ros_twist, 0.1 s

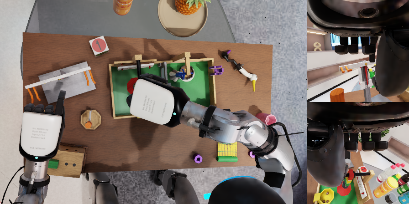R 299 94 365, 29 14 -95, -18 -96 -20, 13, tips -29 -83 201, -27 -112 212, -11 -72 124, 12 -75 124, 33 -86 130. L 281 296 305, 67 -18 -72, 70 -16 70, 42, tips 3 74 201, 4 133 209, 10 76 122, 32 81 120, 54 87 122. Camera 314 189 1016, -4 -18 -98, 3 -98 18

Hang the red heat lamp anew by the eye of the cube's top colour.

right_twist: {linear: {x: 0.002, y: -0.004, z: -0.016}, angular: {x: 0.00, y: 0.00, z: 0.00}}
right_gripper: {position: 0.000}
right_thumb: {thumb_x: 0.000, thumb_y: 0.000, thumb_z: 0.000}
right_index: {index_x: 0.000, index_y: 0.000, index_z: 0.000}
right_middle: {middle_x: 0.000, middle_y: 0.000, middle_z: 0.000}
right_ring: {ring_x: 0.000, ring_y: 0.000, ring_z: 0.000}
right_little: {little_x: 0.000, little_y: 0.000, little_z: 0.000}
left_twist: {linear: {x: 0.000, y: 0.000, z: 0.000}, angular: {x: 0.00, y: 0.00, z: 0.00}}
left_gripper: {position: 0.049}
left_thumb: {thumb_x: 0.000, thumb_y: 0.000, thumb_z: 0.000}
left_index: {index_x: 0.000, index_y: 0.000, index_z: 0.000}
left_middle: {middle_x: 0.000, middle_y: 0.000, middle_z: 0.000}
left_ring: {ring_x: 0.000, ring_y: 0.000, ring_z: 0.000}
left_little: {little_x: 0.000, little_y: 0.000, little_z: 0.000}
